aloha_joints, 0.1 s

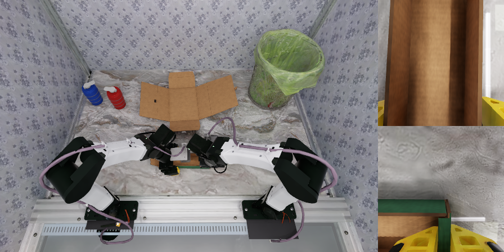R joints 55 93 51 -40 13 56, 194 -86 27, 27 -1 -96, -3 -100 0, 8. L joints -42 91 41 -19 21 43, 193 54 13, 1 -48 -88, -100 -1 -1, 67. Camera -112 -1 853, 50 0 -87, 0 -100 -1
[-0.736, 1.589, 0.719, -0.333, 0.368, 0.757, 0.72, 0.968, 1.618, 0.889, -0.690, 0.229, 0.982, 0.09]

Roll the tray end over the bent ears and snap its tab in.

[-0.737, 1.594, 0.727, -0.351, 0.373, 0.773, 0.79, 0.963, 1.622, 0.885, -0.694, 0.214, 0.969, 0.03]
